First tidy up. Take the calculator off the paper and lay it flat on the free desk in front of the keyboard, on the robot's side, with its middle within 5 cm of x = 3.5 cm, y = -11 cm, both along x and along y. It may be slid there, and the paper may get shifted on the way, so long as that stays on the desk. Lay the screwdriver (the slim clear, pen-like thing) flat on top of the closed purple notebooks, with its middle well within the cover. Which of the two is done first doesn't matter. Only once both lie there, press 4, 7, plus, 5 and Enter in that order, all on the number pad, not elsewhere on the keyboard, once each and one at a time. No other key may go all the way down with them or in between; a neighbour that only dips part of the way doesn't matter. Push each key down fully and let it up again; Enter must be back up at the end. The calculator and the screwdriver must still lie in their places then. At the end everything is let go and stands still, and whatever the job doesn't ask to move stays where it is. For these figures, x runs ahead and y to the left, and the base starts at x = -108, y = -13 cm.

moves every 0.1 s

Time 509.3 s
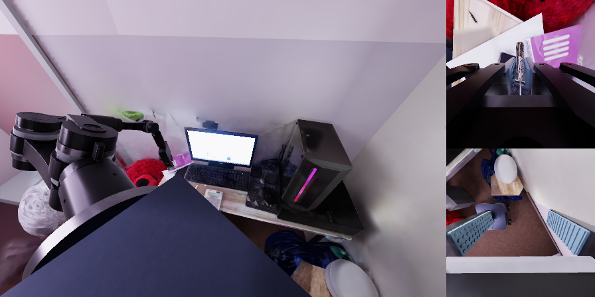C542 R643595208503600499574498433085 L411695416501600509478491597013 E543543

L472507555
L487508550
L497508543
L500505530
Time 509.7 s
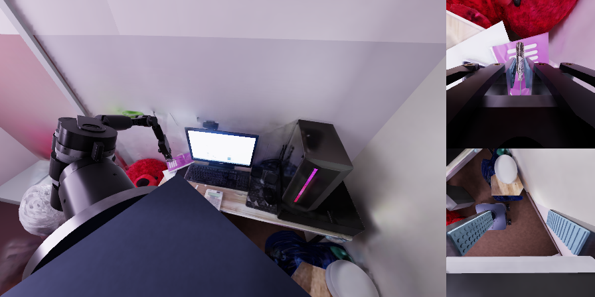C542 R643595208503600499574498433085 L404698436501600509477491597013 E543543

L502503517
L502502507
L501500502
hold
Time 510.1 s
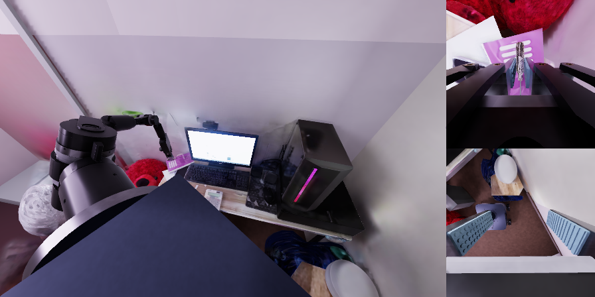C542 R643595208503600499574498433085 L404698439501600509477491597013 E543543

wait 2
L502506501
L503512502
L504516501
L503518501
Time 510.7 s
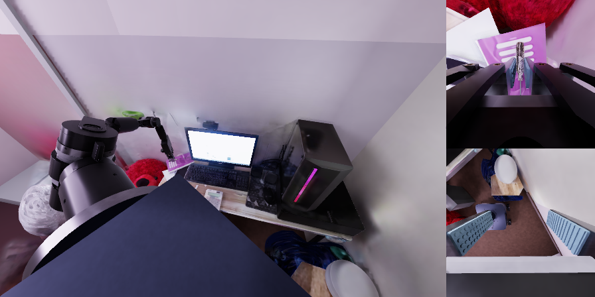C542 R643595208503600499574498433085 L406703440501600509477491597013 E543543

L502515501
L501512500
L500506499500500499514
L500501500500500499514
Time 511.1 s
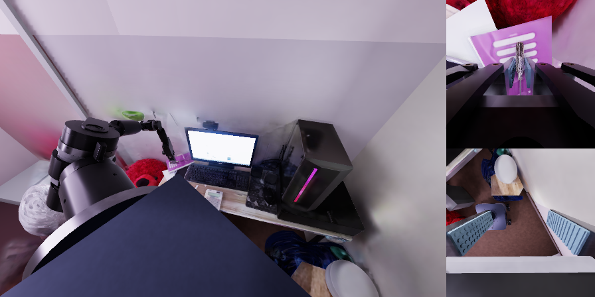C542 R643595208503600499574498433085 L406708440502600509477492597019 E543543

L500500500500500500511
hold
hold
hold
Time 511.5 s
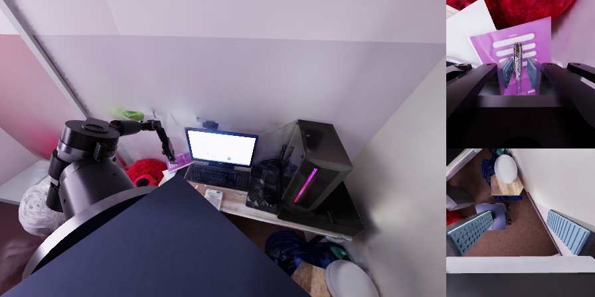C542 R643595208503600499574498433085 L406708440502600509477492597025 E543543

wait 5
L500494500
L500488499
L501477496
L501467493
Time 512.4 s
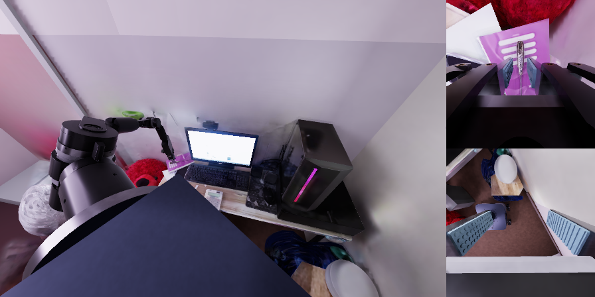C542 R643595208503600499574498433085 L407701438502600509478492597025 E543543

L508470487
L514477481
L525486469
L535493460
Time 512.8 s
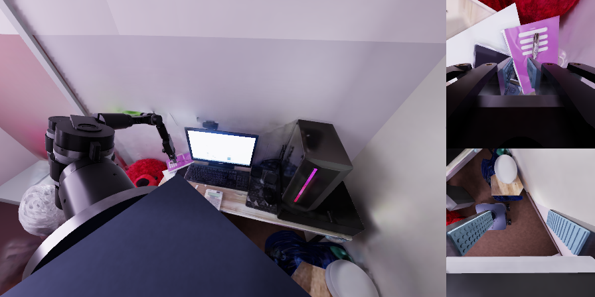C542 R643595208503600499574498433085 L416693427502600509477492597025 E543543

L542497459
L547498461
L552499469503501498500
L556501475506501497500
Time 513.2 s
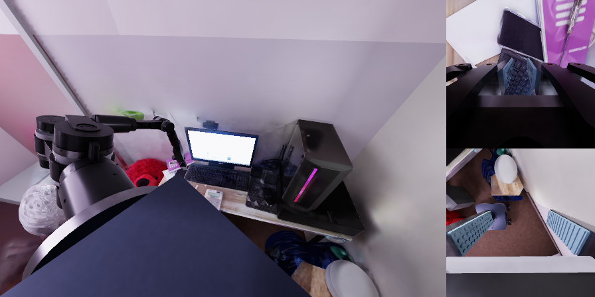C542 R643595208503600499574498433085 L435692414503599511477490597025 E543543

L559502481508501496494
L561502485509501495494
L562503488509501495491
L562503489509501495500
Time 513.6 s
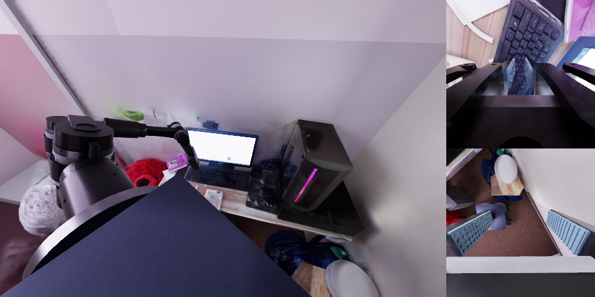C542 R643595208503600499574498433085 L464693408510596526474477594017 E543543

L563503489508501495493
L563503489508502496495
L564503488509502496494
L564503488509502495500
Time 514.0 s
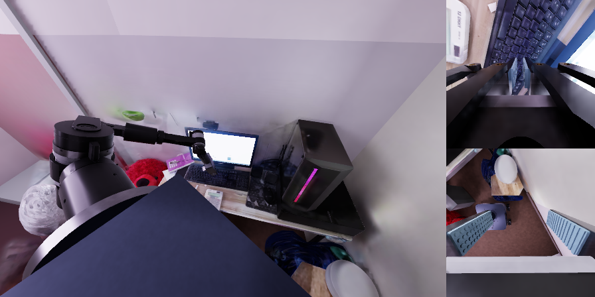C542 R643595208503600499574498433085 L491694405517591539472467590008 E543543

L563503489509502495500
L563504488508501496500
L556506489507501497493
L549507491506501497493
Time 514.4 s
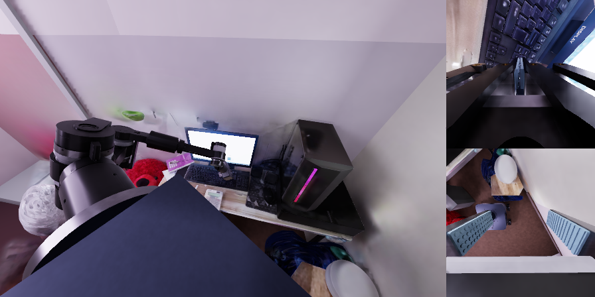C542 R643595208503600499574498433085 L516696401523584549470458586001 E543543

L539512493504501498500
L531517495
L520514498
L514510498
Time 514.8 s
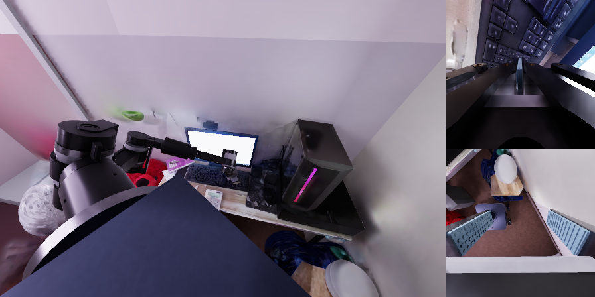C542 R643595208503600499574498433085 L527702400523583551470456585000 E543543

L506505499
hold
hold
hold
L499504500
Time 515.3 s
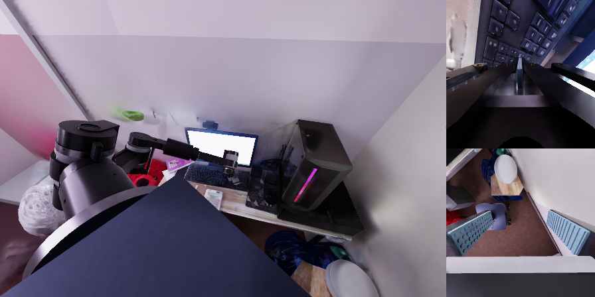C542 R643595208503600499574498433085 L528703400523583551470456585000 E543543

L499509498
L500509499
L501508500
L500506501
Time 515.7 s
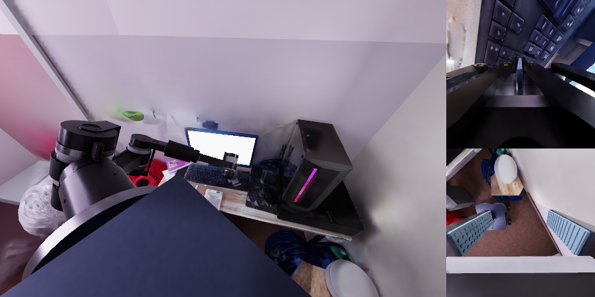C542 R643595208503600499574498433085 L528707400523583551470456585000 E543543

L500504501
L500503501
L500503500
L500502500
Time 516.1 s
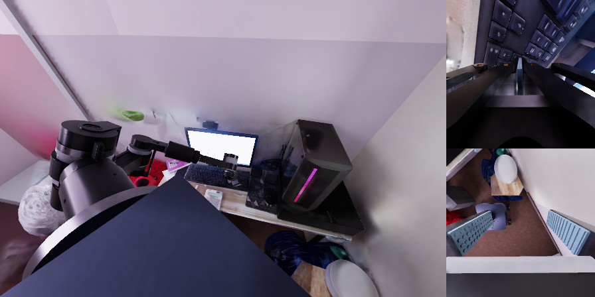C542 R643595208503600499574498433085 L528708401523583551470456585000 E543543

L500502500
hold
hold
hold
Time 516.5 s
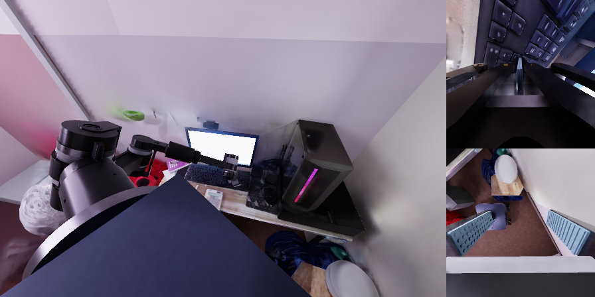C542 R643595208503600499574498433085 L529708400524583551471456585000 E543543

hold
L500494499
L499489498
L501488503
L502489508
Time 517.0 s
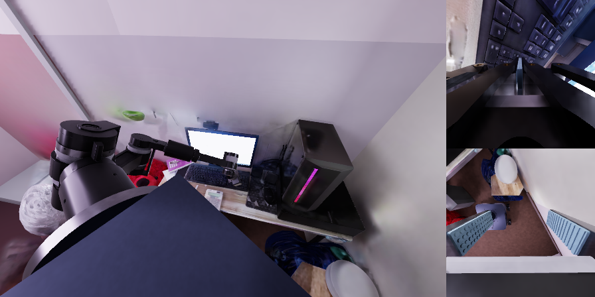C542 R643595208503600499574498433085 L529706400524583550470457585000 E543543

L502495510
L502501511
L502505507
L501507503
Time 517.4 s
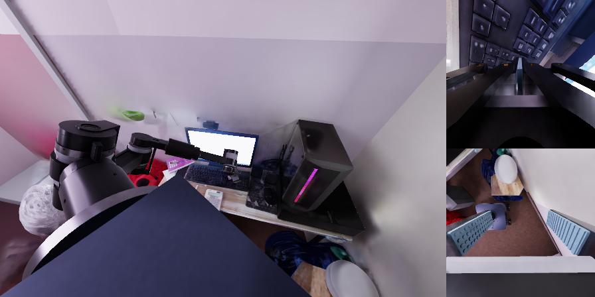C542 R643595208503600499574498433085 L528705405523583551470456585000 E543543

L501506500
L500505500
L500503501
L500502501
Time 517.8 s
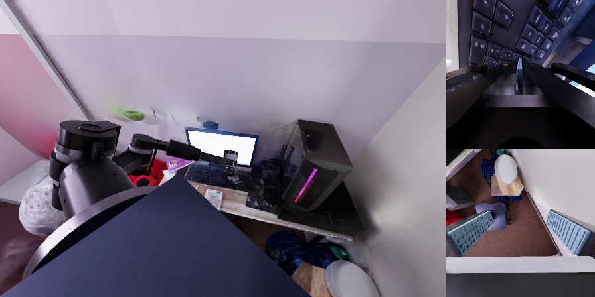C542 R643595208503600499574498433085 L529707405523583551470456585000 E543543

L500502500
L500502500
hold
hold
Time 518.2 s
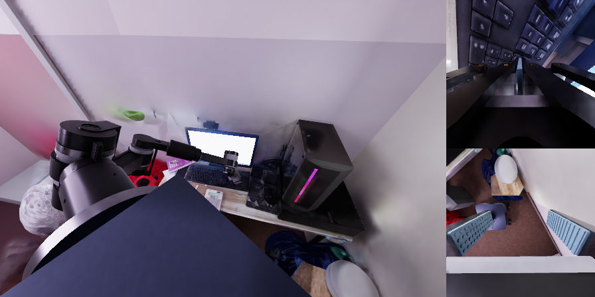C542 R643595208503600499574498433085 L529707405523583551470456585000 E543543

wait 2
L499495499
L499489498
L514489493
L527491489
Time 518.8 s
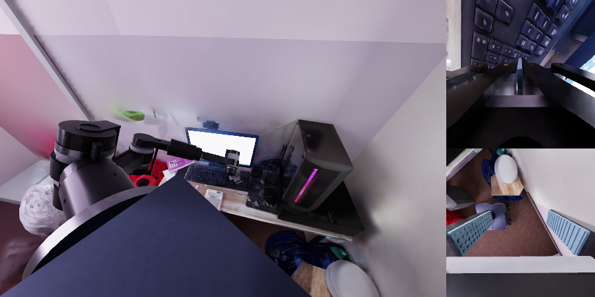C542 R643595208503600499574498433085 L532705403523583551470456585000 E543543

L532497487
L533503486
L519506492
L506507497
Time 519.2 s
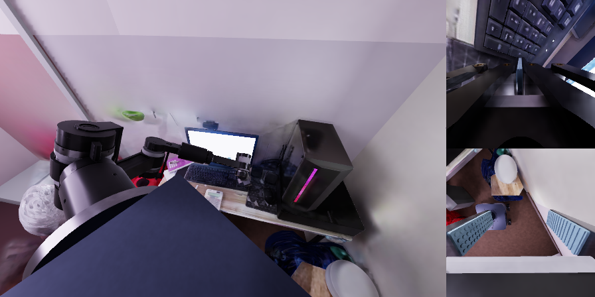C542 R643595208503600499574498433085 L544705398524583550471457585000 E543543

L501506501
L500504501
L500503500
L500503500
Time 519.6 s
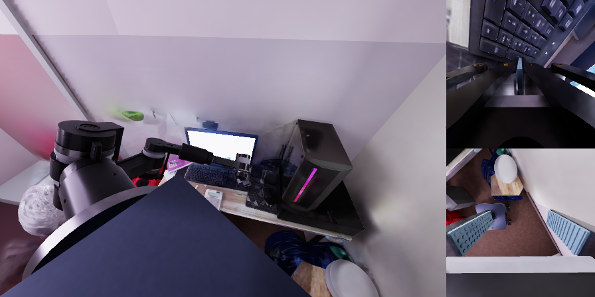C542 R643595208503600499574498433085 L543707400523583551470456585000 E543543

L500502500
L500502500
hold
hold
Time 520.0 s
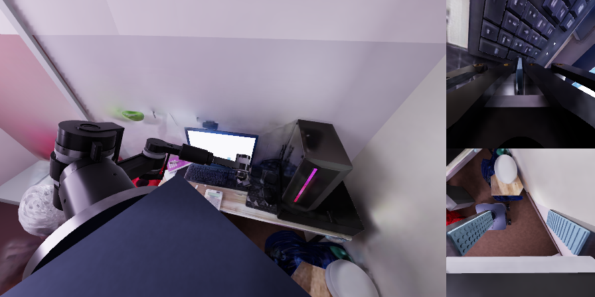C542 R643595208503600499574498433085 L543708400523583551470456585000 E543543

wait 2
L500495499
L499489499
L489490498
L479492499
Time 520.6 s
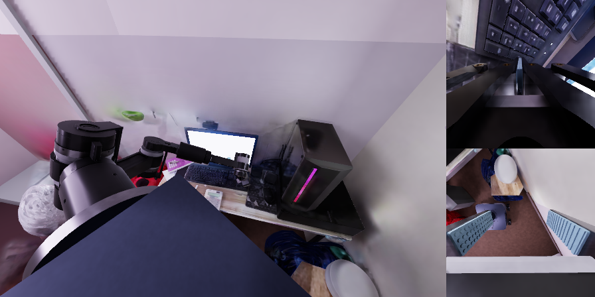C542 R643595208503600499574498433085 L542705398524583550471457585000 E543543

L476498501
L476504502
L486507501
L496507501
